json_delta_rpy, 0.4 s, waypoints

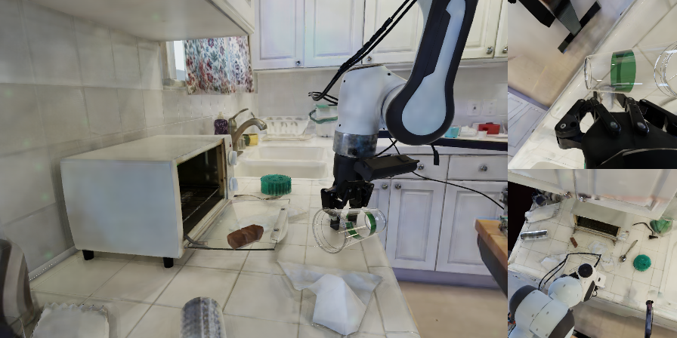R 440 -92 12, 8 -7 -99, 68 73 0, 50. Camera 420 588 301, 32 -92 -23, -95 -32 -3

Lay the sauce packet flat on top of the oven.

{"arm": {"position": {"x": 0.0, "y": 1.0, "z": 0.6}, "rotation": {"roll": -0.1, "pitch": 0.0, "yaw": 0.0}, "grip": 0.12}}
